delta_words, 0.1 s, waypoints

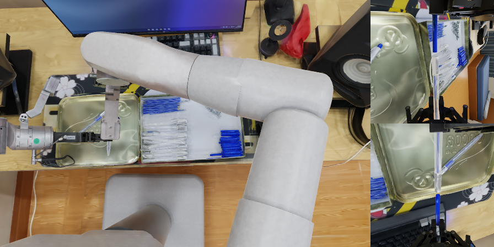R -214 662 266, -31 93 17, -95 -31 -3, 5. L -219 681 123, 82 56 9, 57 -82 -8, 8. Camera 768, -1 97 23, 100 1 0

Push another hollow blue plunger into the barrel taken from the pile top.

R right 1 near 1 tipaway 0 close 5 L near 1 tipaway 0 close 8
